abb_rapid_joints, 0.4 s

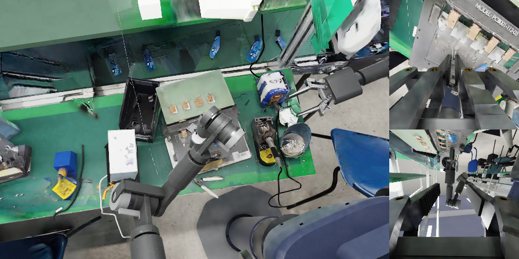R joints -85 43 79 -107 129 70 94, 368 -174 296, 1 100 -10, -99 0 -11, 52. L joints 31 95 135 91 135 133 -88, 396 123 132, 2 5 -100, 39 -92 -4, 7. Camera 183 230 1226, 24 -10 -97, -38 -92 0
T_ROB_R: MoveAbsJ [-84.9,42.7,78.7,-107.0,128.8,70.3,94.3], vmax, fine, tool0;
T_ROB_R: g_MoveTo 52.3;
T_ROB_L: MoveAbsJ [31.2,95.2,135.1,91.5,134.5,132.9,-88.1], vmax, fine, tool0;
T_ROB_L: g_MoveTo 6.7;

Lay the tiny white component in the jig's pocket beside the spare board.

T_ROB_R: g_MoveTo 54.2;
T_ROB_L: MoveAbsJ [30.8,94.5,136.4,91.5,132.9,131.9,-89.2], vmax, fine, tool0;
T_ROB_L: g_MoveTo 1.7;
